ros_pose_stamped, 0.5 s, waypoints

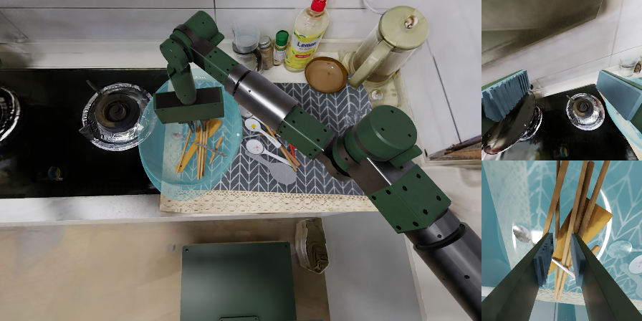R 516 110 57, -1 0 -100, 11 -99 0, 22. L 458 377 419, 93 2 -36, -10 -95 -31, 86. Camera 226 19 682, 29 -4 -96, -3 -100 3
right_pose: {position: {x: 0.5162, y: 0.1103, z: 0.0570}, orientation: {x: 0.999, y: 0.053, z: -0.003, w: 0.000}}
right_gripper: {position: 0.0219}
left_pose: {position: {x: 0.4580, y: 0.3767, z: 0.4190}, orientation: {x: -0.814, y: 0.130, z: -0.557, w: 0.100}}
left_gripper: {position: 0.0860}

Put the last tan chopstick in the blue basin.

right_pose: {position: {x: 0.5039, y: 0.0277, z: 0.1355}, orientation: {x: 0.980, y: 0.200, z: 0.002, w: -0.001}}
right_gripper: {position: 0.0222}
left_pose: {position: {x: 0.4579, y: 0.3766, z: 0.4191}, orientation: {x: -0.814, y: 0.130, z: -0.557, w: 0.100}}
